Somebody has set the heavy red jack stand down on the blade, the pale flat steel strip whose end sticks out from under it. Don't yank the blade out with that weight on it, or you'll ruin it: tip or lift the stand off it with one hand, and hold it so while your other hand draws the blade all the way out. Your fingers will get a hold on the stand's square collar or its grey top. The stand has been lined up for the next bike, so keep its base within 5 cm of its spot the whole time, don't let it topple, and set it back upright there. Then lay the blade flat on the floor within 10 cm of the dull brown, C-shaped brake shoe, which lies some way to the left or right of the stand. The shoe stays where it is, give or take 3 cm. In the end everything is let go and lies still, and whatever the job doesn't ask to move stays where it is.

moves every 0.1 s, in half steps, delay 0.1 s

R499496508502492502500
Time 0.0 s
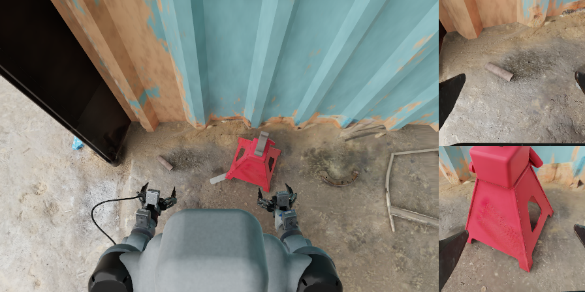C573 R548826310488558580599500515102e574748166 L443825311512558581599501484102e419749167

R497494516502484502500
R504490530506476502494
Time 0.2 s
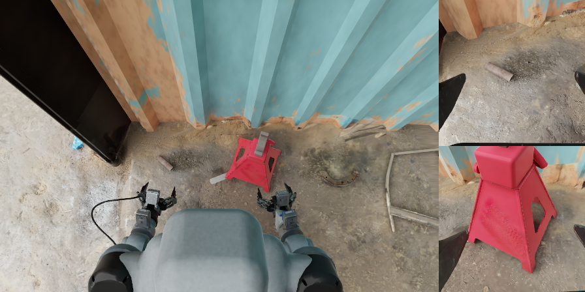C573 R547825311483558580598501520102e576748167 L443825311512558581599501484101e419749167

R503488538506468505494
R507488540506466503492
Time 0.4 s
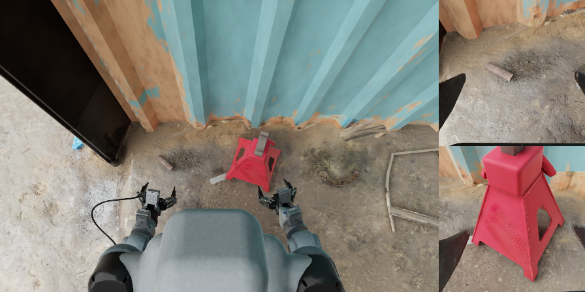C573 R546824314474556579595502530099e583749171 L443825311512558581599501484101e419749167

R507488542508468503495
R503488540508468505494
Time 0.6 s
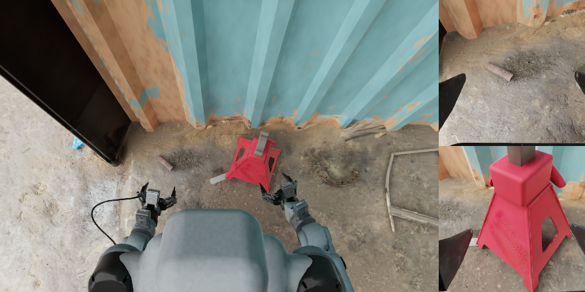C573 R546823318463553576591503542094e590750177 L443825311512558581599501484101e419749167

R507490542508468503495
R507490542506466503493
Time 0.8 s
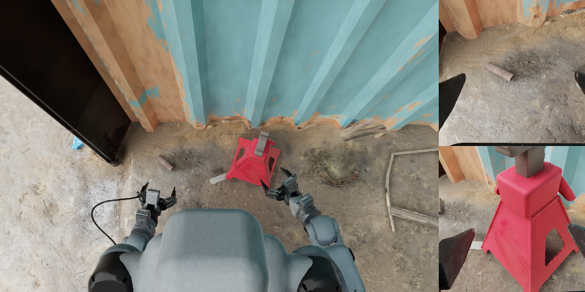C573 R546821321452550573585504553091e597751183 L443825311512558581599501484101e419749167

R507490542506466503495
R505490542508468503494
